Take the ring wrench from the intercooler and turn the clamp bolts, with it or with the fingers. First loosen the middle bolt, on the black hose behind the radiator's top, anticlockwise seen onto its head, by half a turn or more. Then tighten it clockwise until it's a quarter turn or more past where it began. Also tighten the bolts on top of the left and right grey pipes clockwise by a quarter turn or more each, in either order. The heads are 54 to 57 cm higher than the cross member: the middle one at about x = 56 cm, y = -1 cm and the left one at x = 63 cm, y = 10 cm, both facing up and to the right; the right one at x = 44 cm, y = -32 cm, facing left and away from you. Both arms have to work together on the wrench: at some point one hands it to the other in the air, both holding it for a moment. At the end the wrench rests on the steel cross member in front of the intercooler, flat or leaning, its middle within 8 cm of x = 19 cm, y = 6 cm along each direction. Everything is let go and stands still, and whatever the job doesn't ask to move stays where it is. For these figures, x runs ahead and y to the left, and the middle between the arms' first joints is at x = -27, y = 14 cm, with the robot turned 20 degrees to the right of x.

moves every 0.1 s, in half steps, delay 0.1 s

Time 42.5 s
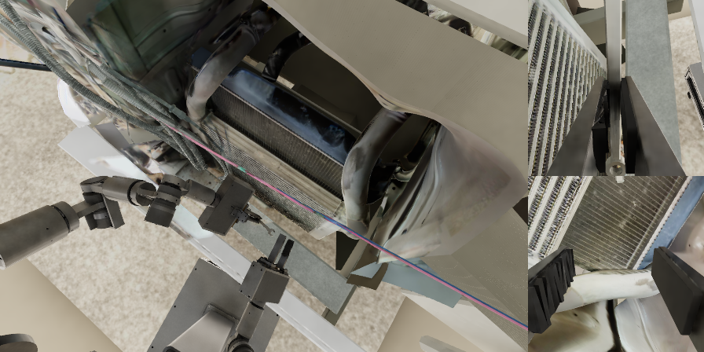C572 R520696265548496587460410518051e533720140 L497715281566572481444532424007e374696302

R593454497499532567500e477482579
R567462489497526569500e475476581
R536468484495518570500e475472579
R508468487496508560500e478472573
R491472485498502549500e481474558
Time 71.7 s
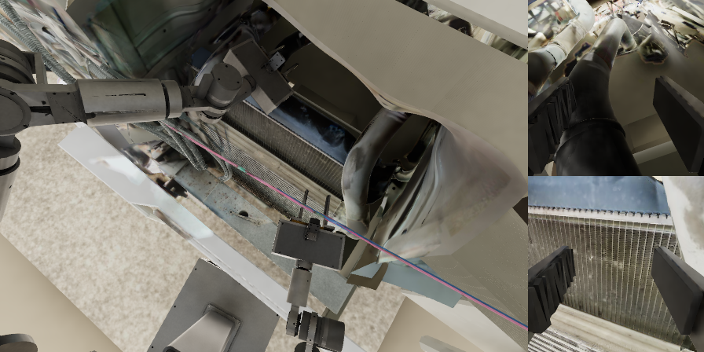C572 R536672291526505596596500474051e523715151 L519648380559533574563537432050e410579300

L495504497
L495502497
L496504499
L496504499
L496504499
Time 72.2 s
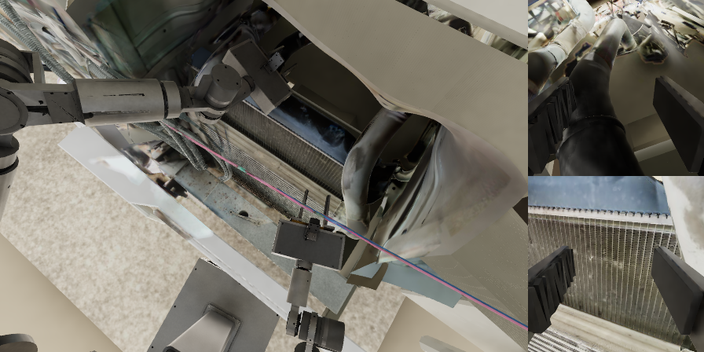C572 R536672291526505596596500474051e523715151 L518647379559533574563537432050e410578300

L496504499
L495504497
L495502497
L498504498
L498504498
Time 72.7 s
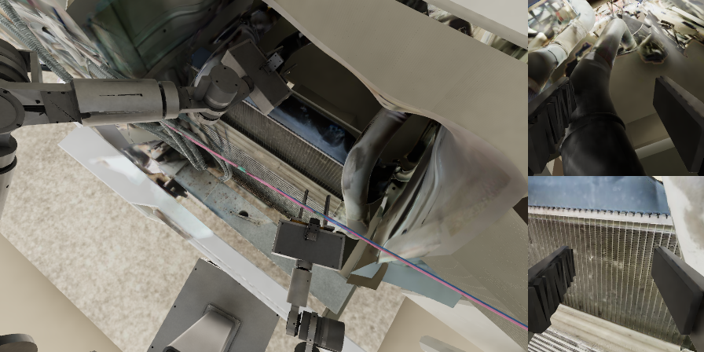C572 R536672291526505596596500474051e523715151 L518647379559533574563537432050e410577299

L495504497
L495502497
L496502499
L498504498
L498504498
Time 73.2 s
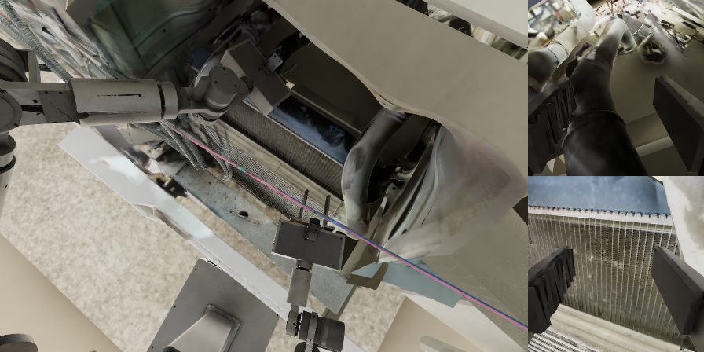C572 R536672291526505596596500474051e523715151 L517647378559533574564537432050e409577299

L498504500
L498504500
L498506500
L498506500
L498504500
L498504500
L498506500
L498506500
L500506502
L500506502
L498506502
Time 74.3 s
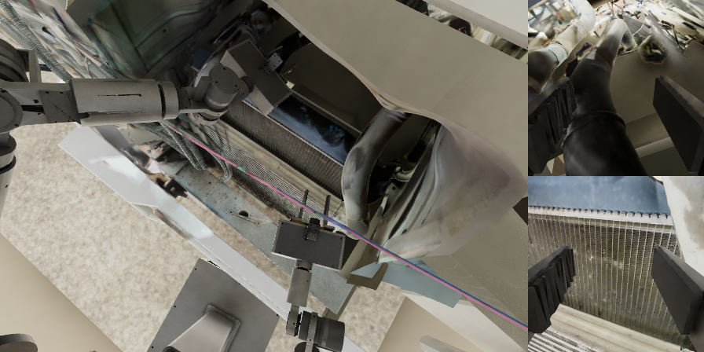C572 R536672291526505596596500474051e523715151 L517647379559533574564537432050e409577299

L500506502
L501506504
L499506504
L498506502
L500506502
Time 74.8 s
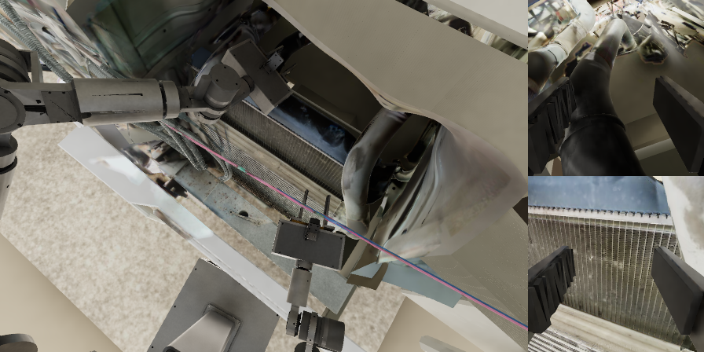C572 R536672291526505596596500474051e523715151 L518647379559533574564537432050e410577300

L501506504
L499506504
L498506502
L498506502
L499506504
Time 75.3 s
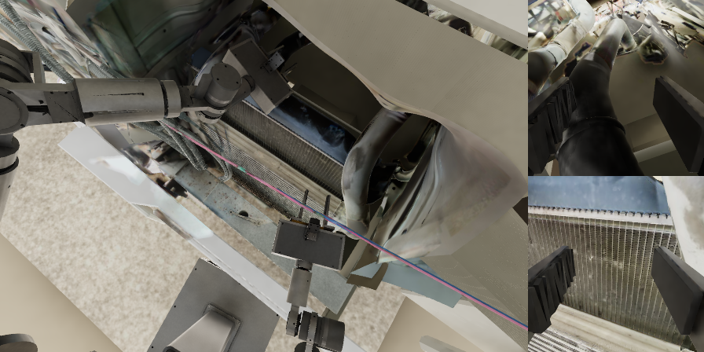C572 R536672291526505596596500474051e523715151 L518647380559533574564537432050e410578300

L499506504
L499506504
L499506504
L499506504
L499506504
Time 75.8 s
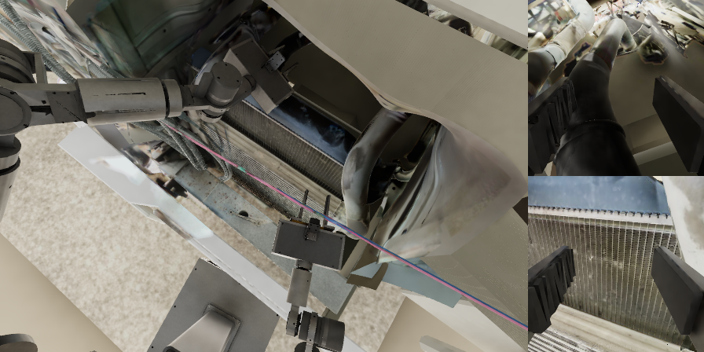C572 R536672291526505596596500474051e523715151 L519648380559533573564537432050e410579300

L499508504
L499506504
L499506504
L499506504
L499506504
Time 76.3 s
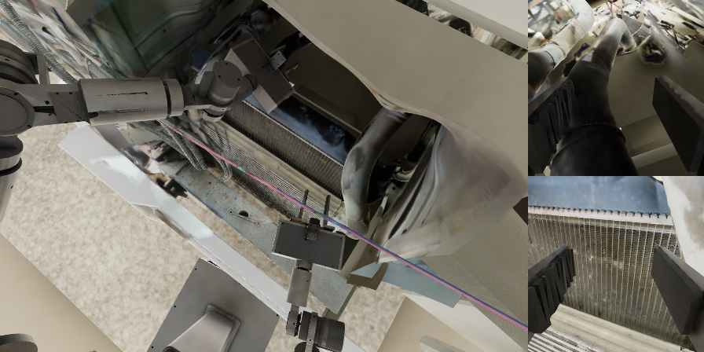C572 R536672291526505596596500474051e523715151 L520648381559533573564537432049e411580300

L499506504
L499506504
L497506505
L500500500
hold
